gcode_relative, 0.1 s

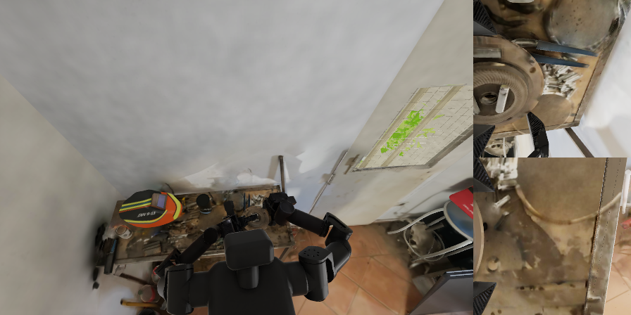R 384 -174 41, -4 19 -98, -99 -15 1, 103. L 377 -67 84, 45 -51 -73, -3 -83 56, 103. Camera -84 25 1250, 63 -4 -78, -9 -100 -3

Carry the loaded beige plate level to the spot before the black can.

T1 G91 G1 X-3.4 Y13.5 Z-0.7 A0.7 B0.0 C0.1 S103.0
T2 G91 G1 X-2.7 Y13.8 Z-0.8 A0.0 B0.7 C1.1 S103.0
